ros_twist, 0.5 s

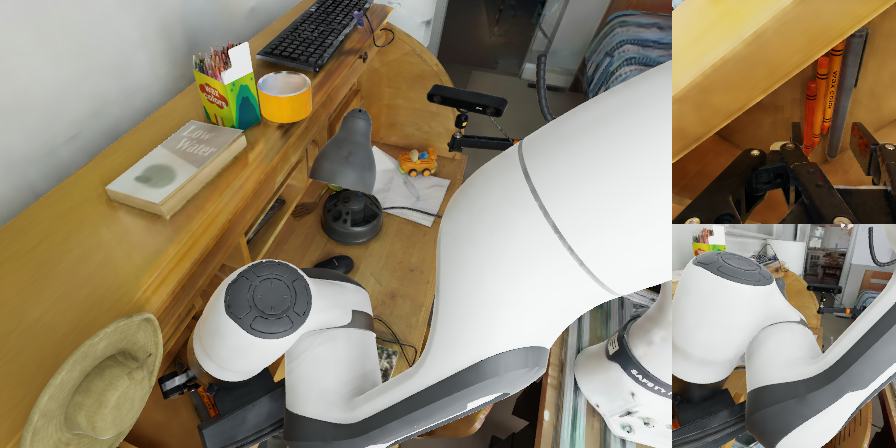R 616 337 200, 44 7 -89, 45 85 28, 40. Camera 341 440 776, 30 -61 -74, -90 -44 0

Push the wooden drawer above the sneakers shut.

twist: {linear: {x: -0.035, y: -0.027, z: 0.117}, angular: {x: 0.41, y: -0.31, z: -0.09}}
gripper: {position: 0.040}
